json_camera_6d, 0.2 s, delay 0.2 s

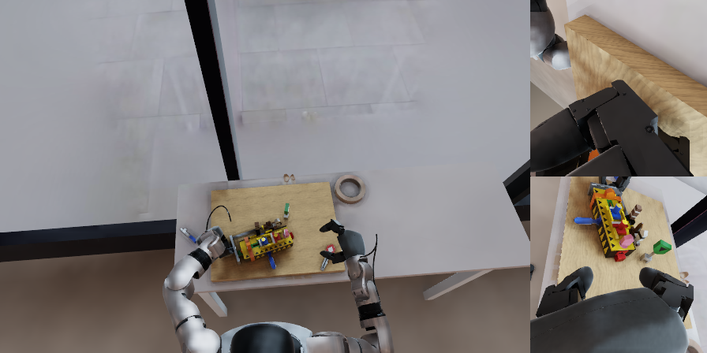R 175 192 1063, -74 6 67, -3 -100 7, 55, tips -14 43 129, -15 107 126, -47 34 57. L -120 248 1161, 66 61 45, -22 -41 89, 15, tips 23 66 119, 27 89 124, 51 33 44. Camera 1173, -2 -49 -87
{"right": {"position": [0.175, 0.192, 1.063], "rotation": [-0.673, -0.033, -0.739, -0.025, -0.997, 0.067], "gripper": 0.055, "thumb": [-0.014, 0.043, 0.129], "index": [-0.015, 0.107, 0.126], "middle": [-0.047, 0.034, 0.057]}, "left": {"position": [-0.120, 0.248, 1.161], "rotation": [-0.717, 0.684, 0.132, -0.224, -0.407, 0.886], "gripper": 0.015, "thumb": [0.023, 0.066, 0.119], "index": [0.027, 0.089, 0.124], "middle": [0.051, 0.033, 0.044]}}

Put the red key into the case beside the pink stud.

{"right": {"position": [0.175, 0.192, 1.063], "rotation": [-0.673, -0.033, -0.739, -0.026, -0.997, 0.067], "gripper": 0.061, "thumb": [-0.014, 0.043, 0.129], "index": [-0.015, 0.106, 0.126], "middle": [-0.047, 0.034, 0.057]}, "left": {"position": [-0.111, 0.246, 1.162], "rotation": [-0.717, 0.684, 0.137, -0.220, -0.408, 0.886], "gripper": 0.000, "thumb": [0.023, 0.067, 0.119], "index": [0.027, 0.089, 0.124], "middle": [0.051, 0.033, 0.044]}}
